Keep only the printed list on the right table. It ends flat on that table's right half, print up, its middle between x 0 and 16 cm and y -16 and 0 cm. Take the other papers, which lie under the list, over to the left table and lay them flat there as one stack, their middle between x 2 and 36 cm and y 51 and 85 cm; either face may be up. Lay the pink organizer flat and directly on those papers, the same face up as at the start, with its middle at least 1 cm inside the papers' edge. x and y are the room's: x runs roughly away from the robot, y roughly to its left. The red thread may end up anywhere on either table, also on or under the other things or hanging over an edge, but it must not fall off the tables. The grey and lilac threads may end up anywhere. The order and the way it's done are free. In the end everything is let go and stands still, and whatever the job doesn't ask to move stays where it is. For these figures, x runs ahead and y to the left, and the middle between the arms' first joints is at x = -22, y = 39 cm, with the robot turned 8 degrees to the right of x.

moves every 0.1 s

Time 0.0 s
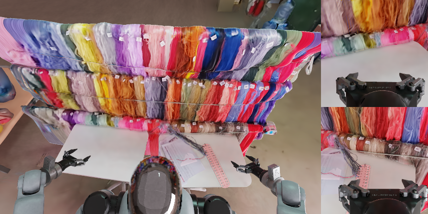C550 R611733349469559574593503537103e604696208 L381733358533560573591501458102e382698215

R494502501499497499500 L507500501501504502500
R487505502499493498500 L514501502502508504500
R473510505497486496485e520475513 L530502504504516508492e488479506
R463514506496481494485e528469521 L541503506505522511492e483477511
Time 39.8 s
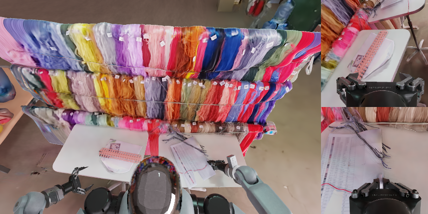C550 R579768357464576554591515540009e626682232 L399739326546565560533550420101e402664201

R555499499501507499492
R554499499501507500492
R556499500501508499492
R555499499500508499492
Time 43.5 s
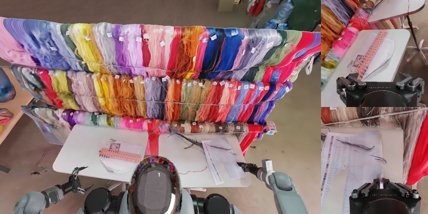C550 R626768354476576560597514521009e622683226 L399740326546565560533550420101e402664201

hold
R500498500500500500515
R500496500500500500515
R501489500500500500529
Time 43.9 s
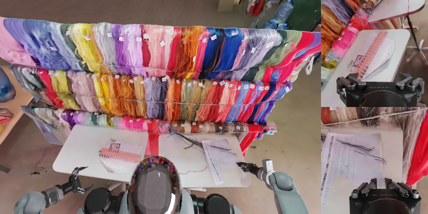C550 R627767354476576560597514521024e622682225 L399740326546565560533550420101e402664201

R502483500501500500521
R506475498501500499531
R508470495500500499522
R511466493500500500533
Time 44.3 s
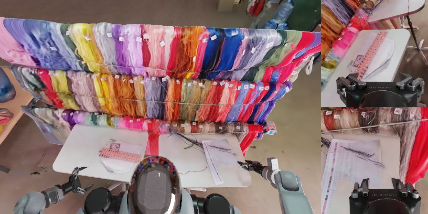C550 R629756353475576560597514521059e620682223 L399740326546565560533550420101e402664201

R513466492500500500523
R515468492500500499532
R513469492500500499522
R510477494500501499521
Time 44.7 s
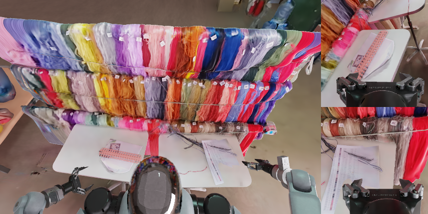C550 R632745350475576560597514522092e618680220 L399740326546565560533550420101e402664201

R508485496500501499511
R503494497500500500506
R502498499
hold
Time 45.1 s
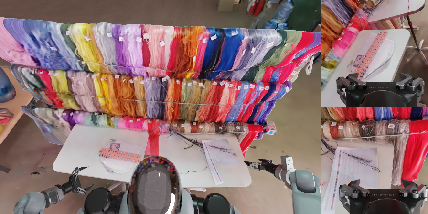C550 R634741349476576561597514521102e617680220 L399740326546565560533550420101e402664201

hold
hold
hold
hold
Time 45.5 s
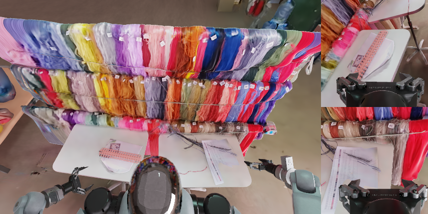C550 R634741349476576561597514521102e617680220 L399740326546565560533550420101e402664201

hold
hold
hold
hold
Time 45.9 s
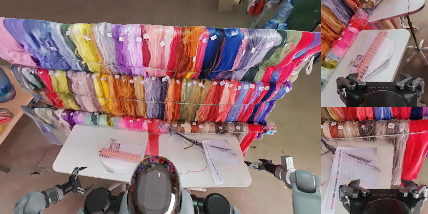C550 R635741349476576561597514521102e617680220 L399740326546565560533550420101e402664201

hold
hold
hold
hold
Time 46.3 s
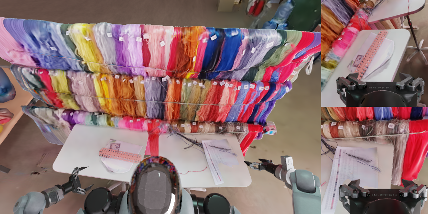C550 R634741349476576560597514521102e618680220 L399740326546565560533550420101e402664201

done
